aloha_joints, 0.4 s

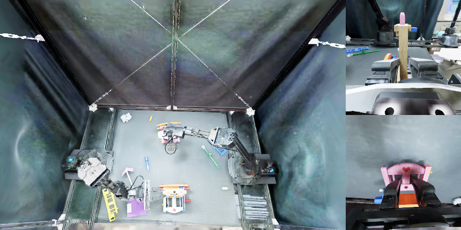R joints -20 37 -17 -5 68 -114, 198 7 32, 10 -3 -99, -12 99 -4, 22. L joints -39 28 45 -44 -78 12, -168 32 108, 4 -100 1, -100 -4 1, 15. Camera -262 9 1215, 47 -1 -88, 2 -100 2
[-0.689, 0.484, 0.780, -0.760, -1.362, 0.205, 0.24, -0.353, 0.644, -0.290, -0.091, 1.193, -1.998, 0.35]

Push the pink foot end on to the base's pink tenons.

[-0.689, 0.484, 0.780, -0.760, -1.362, 0.205, 0.00, -0.203, 0.449, -0.243, -0.050, 1.325, -1.853, 0.00]
